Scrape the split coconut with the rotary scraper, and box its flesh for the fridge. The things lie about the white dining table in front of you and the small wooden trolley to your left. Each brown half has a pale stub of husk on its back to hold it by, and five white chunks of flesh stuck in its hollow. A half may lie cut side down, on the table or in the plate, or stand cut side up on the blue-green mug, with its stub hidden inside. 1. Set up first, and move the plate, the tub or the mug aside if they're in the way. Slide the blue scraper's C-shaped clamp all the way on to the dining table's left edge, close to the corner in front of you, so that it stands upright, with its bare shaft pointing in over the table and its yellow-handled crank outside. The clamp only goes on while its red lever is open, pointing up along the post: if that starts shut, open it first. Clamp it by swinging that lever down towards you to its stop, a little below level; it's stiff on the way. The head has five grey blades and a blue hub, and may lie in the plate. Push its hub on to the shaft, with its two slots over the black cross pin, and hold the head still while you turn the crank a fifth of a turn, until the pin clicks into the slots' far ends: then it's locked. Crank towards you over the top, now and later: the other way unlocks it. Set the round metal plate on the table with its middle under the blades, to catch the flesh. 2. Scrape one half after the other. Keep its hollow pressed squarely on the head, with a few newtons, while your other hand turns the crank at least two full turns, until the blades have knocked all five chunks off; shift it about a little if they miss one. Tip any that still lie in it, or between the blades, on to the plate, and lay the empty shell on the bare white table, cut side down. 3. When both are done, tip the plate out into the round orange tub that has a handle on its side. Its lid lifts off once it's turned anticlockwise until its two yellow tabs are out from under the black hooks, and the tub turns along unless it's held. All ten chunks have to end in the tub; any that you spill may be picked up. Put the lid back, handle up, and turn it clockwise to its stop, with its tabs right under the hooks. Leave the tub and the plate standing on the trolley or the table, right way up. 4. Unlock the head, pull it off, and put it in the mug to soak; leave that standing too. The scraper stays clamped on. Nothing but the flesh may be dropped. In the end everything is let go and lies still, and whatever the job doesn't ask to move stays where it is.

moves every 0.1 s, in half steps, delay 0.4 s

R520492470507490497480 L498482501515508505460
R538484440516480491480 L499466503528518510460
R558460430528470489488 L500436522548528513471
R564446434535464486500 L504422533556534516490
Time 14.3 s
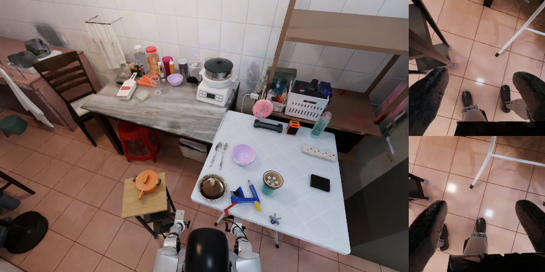C550 R539806331493583555598515489072e539728282 L464805337512584554599493488072e461728287

R569428436537470490500 L504414526561538517500
R566414439537478496500 L504412522561538517500
R568392460534494504500 L506392521560538504500
R570378476534508510500 L509376518559536492500
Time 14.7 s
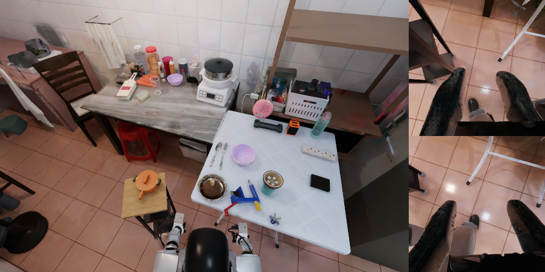C550 R548803316490578562599511502053e542730263 L463799335513573567597503478031e460731275

R569366494530518516500 L509354516546528469500
R567360501527524519500 L507342517532522451500
R564358505523526519500 L503346518512514439500
R559354509523526519500 L504354520501510437500
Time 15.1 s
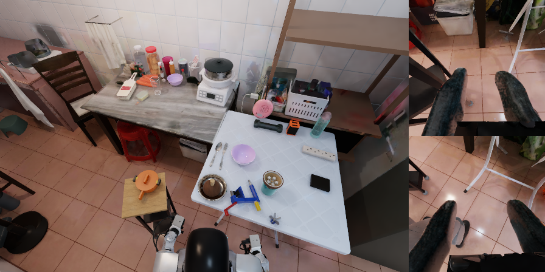C550 R557791306484567572599510513053e547727248 L463786337525552582591517462031e456731268

R553352513519524514500 L516368528486508437500
R547352516517522510500 L526376539474508439500
R537354522512516504500 L547412563458508459500
R527356526510512498500 L564444580445510477500
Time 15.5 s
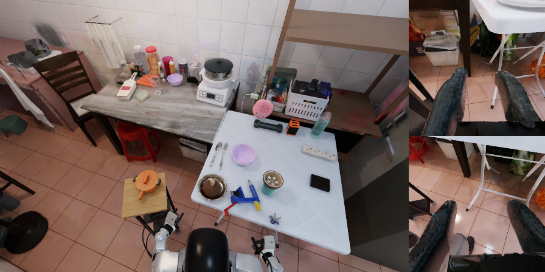C550 R568765307488552585598521501053e549720237 L465759340548527583587495451031e451730263

R514364529504506490500 L571490586438510497500
R503372529500502485500 L572522579435510509500
R498390527499500481500 L556540564441508515500
R496406523498500484500 L547540554448506516500
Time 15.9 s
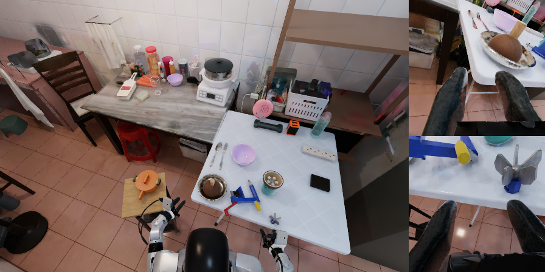C550 R573744311493544589596526494053e553715233 L471743350558526577580466451031e448728270

R502444510498502490500 L522532528468502511500
R506474498498502494500 L504524509483500507500
R510492494 L494508500
R510494494 L496494506
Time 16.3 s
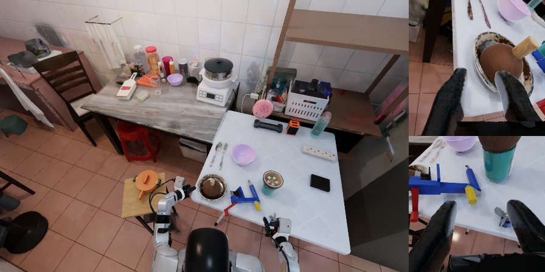C550 R573724317497543590598519495053e561712236 L484742365562551560578454458031e451722294

R510494494 L497488508
R511494496 L497488508
R509494496 L497488508
R509496496 L497486508
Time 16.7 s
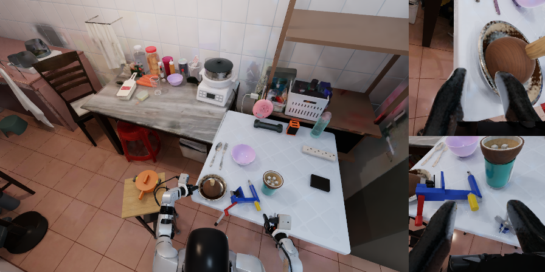C550 R572719318497544590598517495053e564710238 L486747367561560552580452462031e454718301

R509496494 L497488508
R509496494 L497488508
R509494496 L497488508
R511494496 L497488508
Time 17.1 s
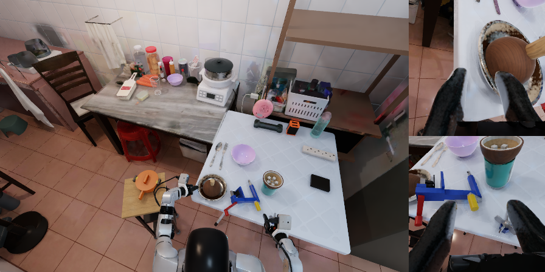C550 R572719318498544590598516495053e564710238 L486747367561560552580452462031e454718301

R511496496 L497486508
R511496496 L499488507
R511494496 L498488505
R511496496 L498488505
R471496520496496495500 L498488505
R434498546495488493500 L500492504
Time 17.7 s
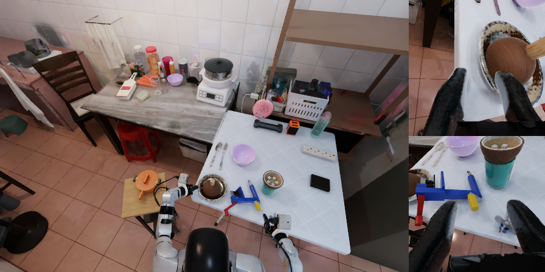C550 R572719318497544590599516495053e564710239 L486747367560560552580453462031e454718301

R390502570490480491500 L500492504
R377510575487480488500 L500492504
R367522577482478488500 L500490504
R370536573481480490500 L500492504
R374550574479482491500 L500492504
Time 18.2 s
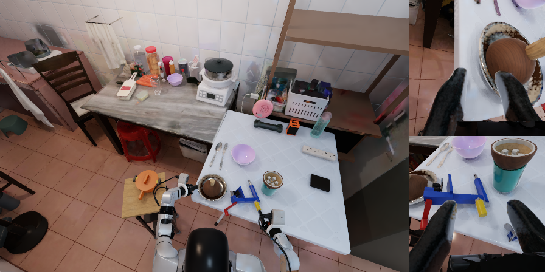C550 R565718324495544590599514499053e567711246 L486747367560560553580453462031e454718301

R377560575480482488500 L500492504
R387568573481482486500 L500492504
R398568573485486484500 L500492504
R418558565488488485500 L500494504
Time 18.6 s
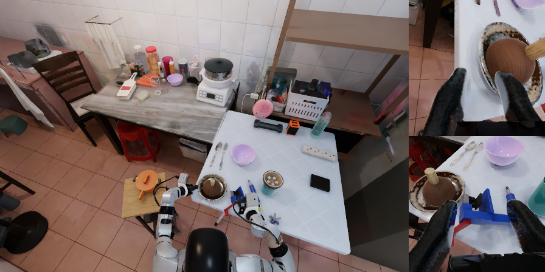C550 R540718340484548586599507514053e571713270 L486747367560560553580453462031e454718301

R431546560491490488500 L499496503
R471526540496498491500
R494508522
R509496512
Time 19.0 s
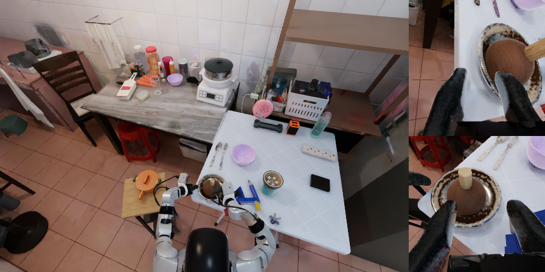C550 R517728352475557579596504527053e560715291 L486746367560559553580453462031e454718301

R506488509
R504486509
R504486509
R504486509
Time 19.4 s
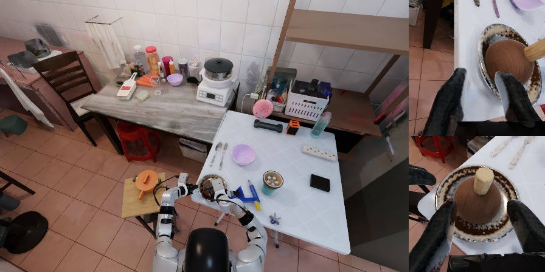C550 R511734357476562575595500531053e553714297 L486746367560559553580453462031e454718301

R506486509
R506486510
R506484510
R506486509
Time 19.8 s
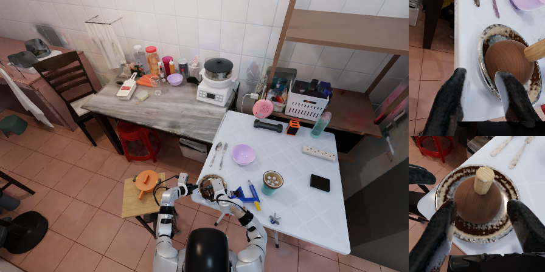C550 R510734357476562575595499531053e553714297 L486746368560559553580453462031e454718301

R506484509
R506484509
R504484520504502505500
R502484532507502506500
R500494548507502506500
R495506552506502504500
R494516556505504502500
R492522557504504500500
R497512542504504500500
R504498526504504500500
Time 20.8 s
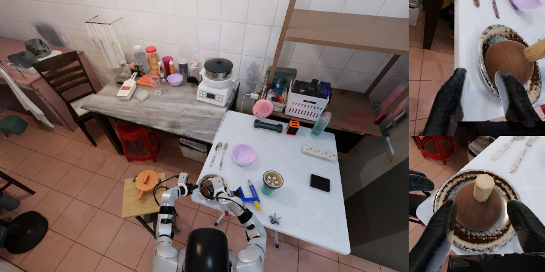C550 R509735361474561575595501532053e552713298 L486746368560559553580453462031e454717301

R506486515505504502500
R503482512505502502500
R502480510506502504500
R504482511505502502500
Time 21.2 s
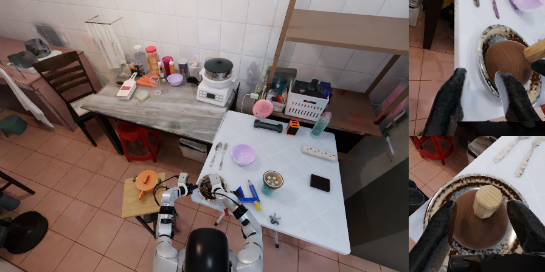C550 R508740368475561575595500531053e548712301 L486746368560559553580453462031e454717301

R503480512505502502500
R504482511
R504482509505502502500
R504482509505502502500
R504482509505502502500
R504482509
R504482509503502503500
R504480511506502504460
R507478512506504504460
R507478512506504504461
R507478512506504504475
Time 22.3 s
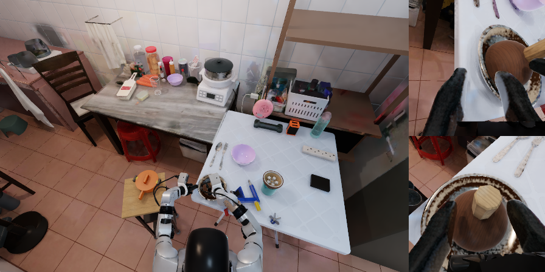C550 R508740368475561576595500531053e548712301 L486746368560559553580453462031e454717301

R507478512506504504475
R507478512506504504475
R506456510506502504490
R506432509503502503490
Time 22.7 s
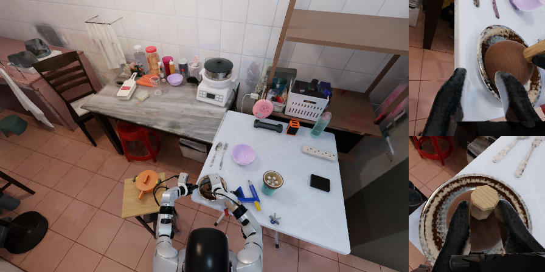C550 R508740368475561576595500531026e548712301 L486746368560559553580453462031e454717301

R513408516503506503490
R520396524504508505490
R557422552503520503490
R588452575503530503490
R615480583501538502490
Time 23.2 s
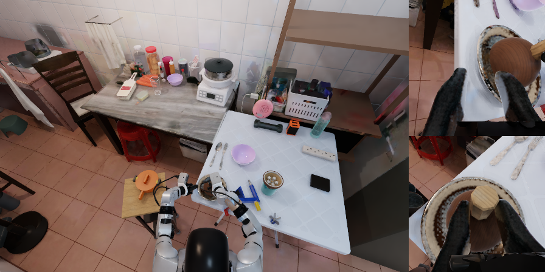C550 R508734368476561576595499531026e548710303 L486746368560559553580453462031e454717301

R627486581503542503490
R631492564505542502490
R636498549504542500490
R614510532506534500490 L514506509
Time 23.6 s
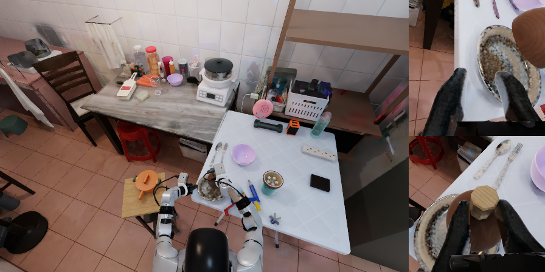C550 R517727376484562577598499521026e548704307 L486746368560559553580453462031e454717301

R591520522507528501490 L530514520
R553526513510516503490 L538528526
R532530509507510501490 L536540525
R509524507507502501490 L531542524
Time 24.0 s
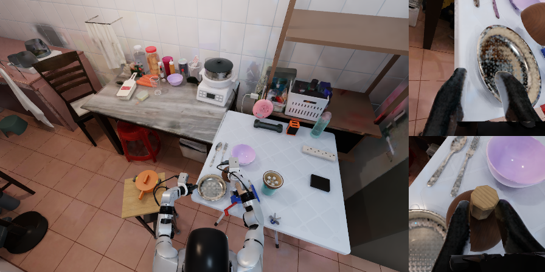C550 R541732385505564577600497496026e549700308 L486745368561558554579453462031e455717302

R506516509507500501490 L531544524
R506500509508502499490 L520534512
R504488509506502500490 L508526499
R503486507 L500514496
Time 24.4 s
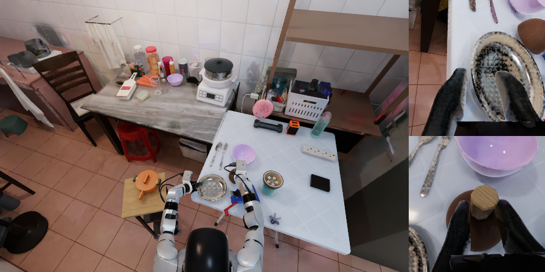C550 R547740385510564576599498489026e549702307 L493749374561558554579453462031e459714306

R502486506 L502508495
R502486506 L504508494
R502486506 L505504496
R502486506 L505506496
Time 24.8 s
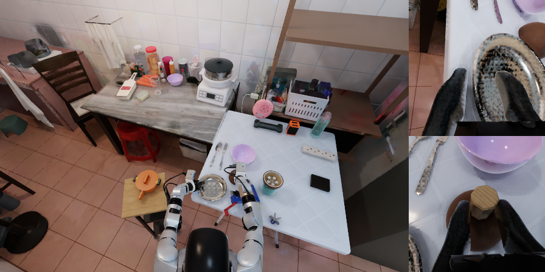C550 R547742385510563577599498489026e548703307 L495752376560558555580453462031e463710309

R502486506 L505506496
R502486506 L505506496
R502486506 L505504496
R503486507 L505502496
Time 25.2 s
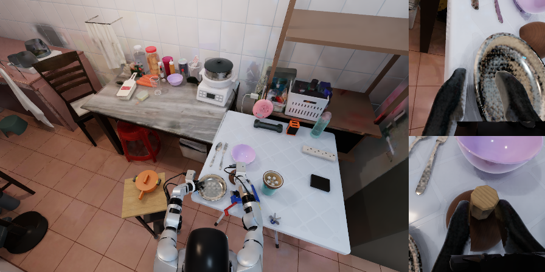C550 R547742385510563577599498489026e548703307 L495752376560558555580453462031e463710309

R503486507 L505502496
R502488506 L505502496
R500488506 L505506496
R500486506 L505506496
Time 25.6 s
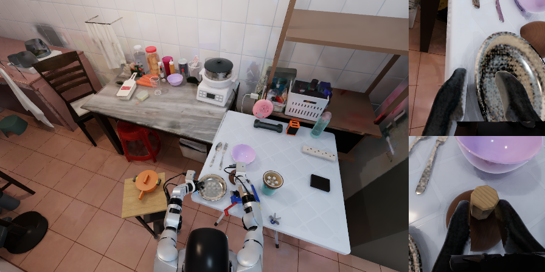C550 R547742385510563577599498489026e548703307 L494753376560559554580453463031e463710309

R500488506 L505506496
R500488506 L505504496
R500488506 L505504496
R500488506505500502519 L506508493498502501470
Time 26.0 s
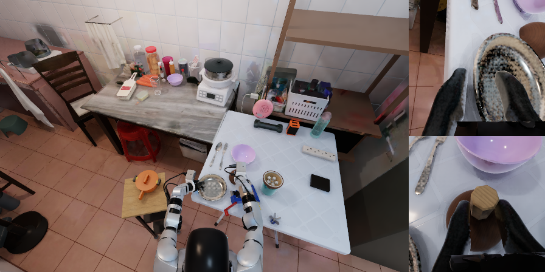C550 R548742385511563577599497489025e548703307 L495753376560559554580453462031e463710309

R502488506503502503519 L507514491496504501470
R498470479503500501517 L507512491497502503483
R497458449 L503514490497502503492
R497426422516486496500 L506500489497502503492
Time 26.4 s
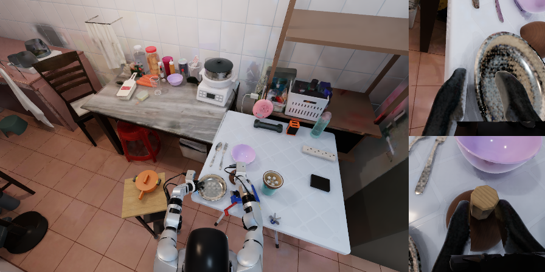C550 R548742385511563577599498488026e549703307 L495753376560559554580453463024e463710309

R497404411529474493500 L507490486497502503492
R512386405544464487500 L518490476
R508380406553456487500 L529488471
R512380407558454488500 L537490468
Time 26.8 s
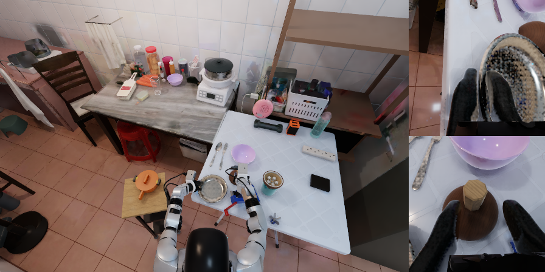C550 R549739380512562577599496488044e555706301 L495752375561558554579453462009e463711308

R512382407559454487500 L537492468
R518376411563456486500 L529502480
R523378411565456485500 L520512490
R528382414566458482500 L509512496
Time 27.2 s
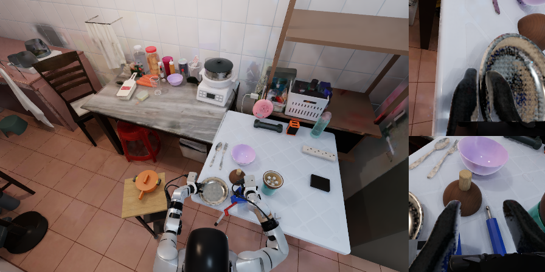C550 R554726361500545589599489506044e570708281 L497752371559561553581455462009e463715305

R531390415565460480500 L510512494
R534412422555468480500 L507510491
R532434429544474480500 L507510491
R523460456525486488500 L505510491
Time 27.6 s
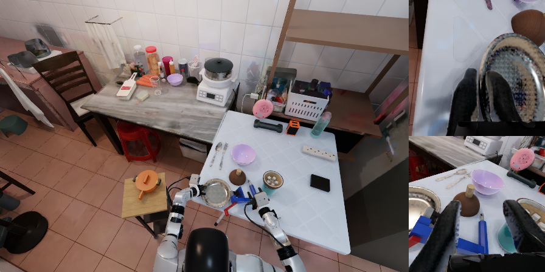C550 R557710342473514595593477529044e576703255 L500752369560559554580454462009e464719302

R517482478510496494500 L505510491
R512496491 L505510491
R511500496 L505510491
R511500496 L505512491
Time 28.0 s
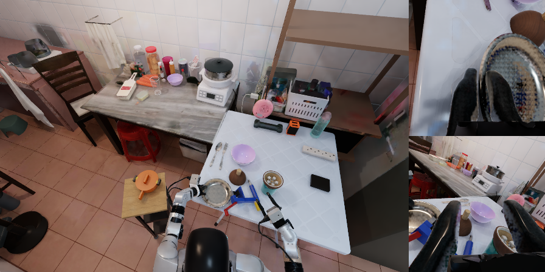C550 R561698331457491590584460536044e573704246 L500752369560559554580454462009e464719302

R511500496 L503510492
R511500496 L501510493
R511500496 L501510493
R511500496 L502508495
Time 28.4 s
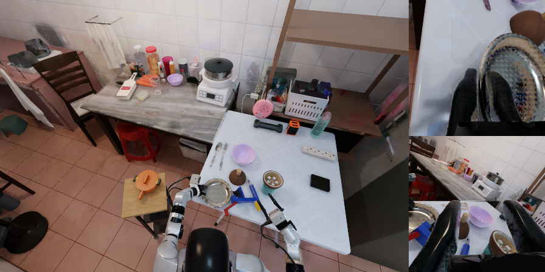C550 R561697330456490589583459537044e572704245 L501752369560559554580454461009e464719302

R511500496 L502508495
R509500496 L501508493
R509502496 L501510493
R508500499 L502508495
R508500499 L502508495
R508500499 L500510494
R508500499 L500510494
R506500498 L500508496
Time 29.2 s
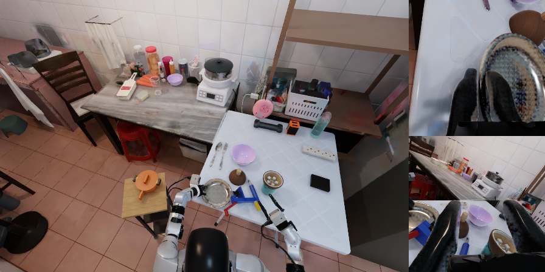C550 R562697330457491590584459536044e572704245 L501752369560558554580454461009e464719302

R506500498 L500508496
R506500498 L500510494
R506498498 L500508496
R506500498 L500508496
R504500499 L500510494
R504500499 L500510494
R504502499 L500508496
R504500499 L500508496
R504502499 L500510494
R504502499 L500508496
R504502499 L501504497498500501522
R504500499 L502500499500500500522
R504500499 L502500499500500500517
R504500499
L490482491
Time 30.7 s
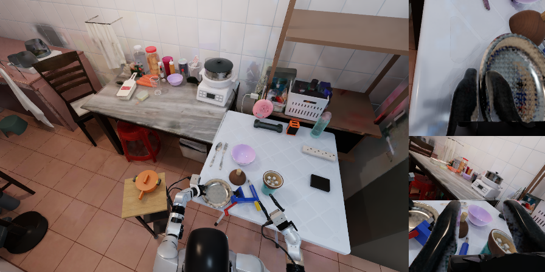C550 R562697330457491590584459536044e572704245 L501753369560559554580454461012e464719302

L479464480
L479442470512510504500
L488430464524520507500
L504440462540530514500
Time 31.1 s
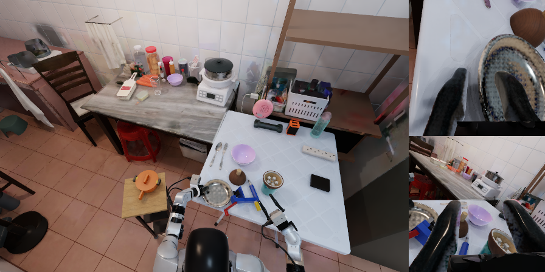C550 R562697330457491590584459536044e572704244 L501753368560559554580454461029e463719302

L524454463545538516500
L528464467550540519500
L527468470553540520500
L526470468553540520500
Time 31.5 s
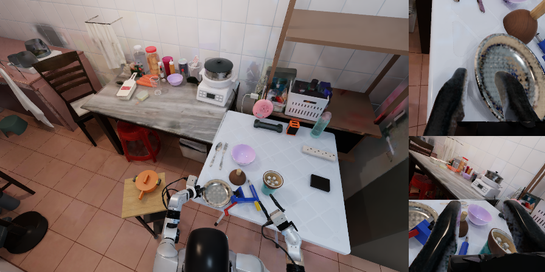C550 R562697330457491590584459536044e572704244 L496744363561557555579463451029e458722297

L527470470554540522500
L528472472554540522500
L526476473554540522500
L528480472553540520500
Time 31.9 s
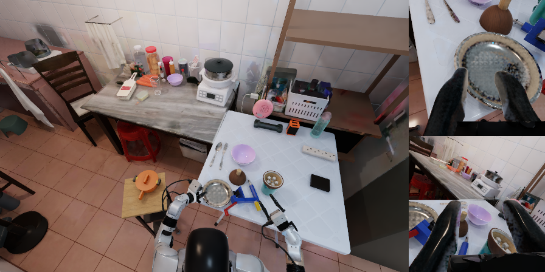C550 R562697330457491590584459536044e572704244 L500739356568548555567490426029e451723292

L528482474551538521500
L531484475551538521500
L530488477552538522500
L531490481554538522500
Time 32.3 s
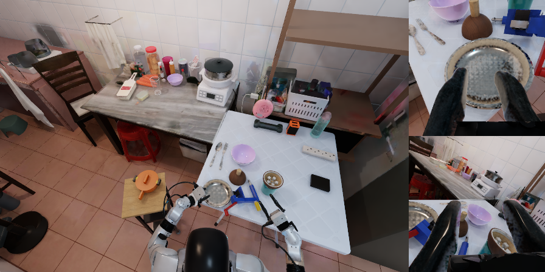C550 R562697330457491590584459536044e572704244 L504736352575542552549518415029e447722290

L530496484552536522500
L533500487552536522500
L534502489552536522500
L537504490552536522500
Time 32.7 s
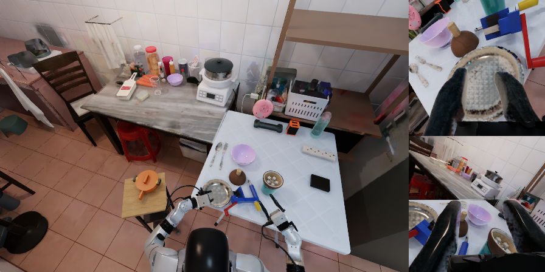C550 R562697330457491590584459536044e572704244 L510733347582536545524549416029e444721291

L539506489550536523500
L541508488549536521500
L539508491549536521500
L538510492549536521500
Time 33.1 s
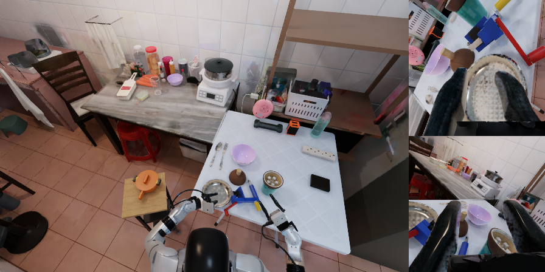C550 R562697330457491590584459536044e572704244 L517733343587535536498574433029e445719295

L536510494547534520500
L530510494539528517500
L525508497534524515500
L512504502520512507500
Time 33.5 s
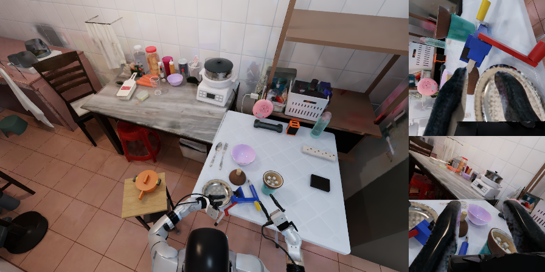C550 R562697330457491590584459536044e572704244 L526734340590537525472590466029e449715301

L505498507510504503500
L499494509
L499492509
L499492509
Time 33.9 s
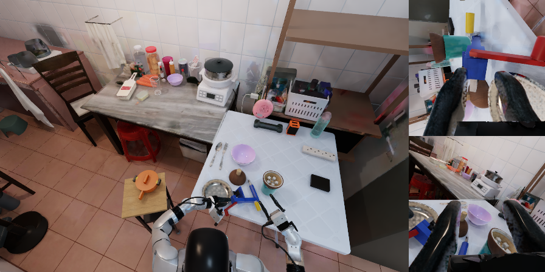C550 R562697330457491590584459536044e572704244 L530736338589541518461591489029e453713305

L499492509
L499492509
L499492509
L499492509
L499492509
L499494509
L500496506
hold
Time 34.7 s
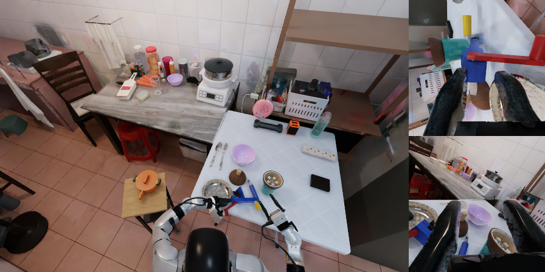C550 R562697330457491590584459536044e572704244 L531737338589541518459591492029e453713305

hold
hold
hold
hold
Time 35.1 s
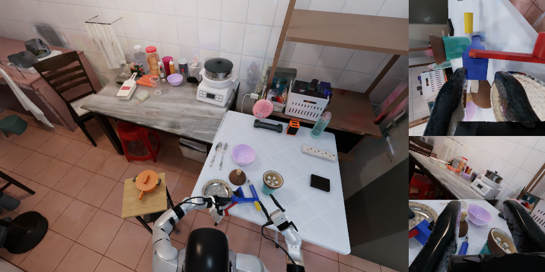C550 R562697330457491590584459536044e572704244 L530736339589541519460591492029e453713305

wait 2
L499502498500500500520
L499502496500500500520
L510500504497500503512
L520496512495500504500
L532508515493498505500
L543520511
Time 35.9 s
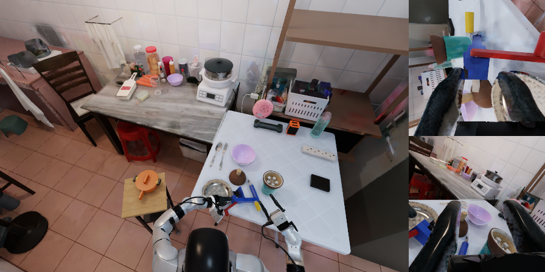C550 R562697330457491590584459536044e572704244 L531736339589541519460591492048e454712306

L544534513
L544534513
L523528508
L504520505
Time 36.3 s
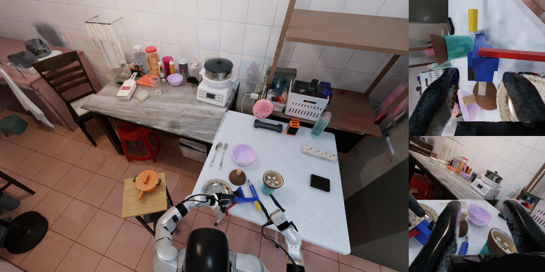C550 R562697330457491590584459536044e572704244 L535735341589542519459591491049e458711307

L497510499
L499506498
L501504497
L500504496
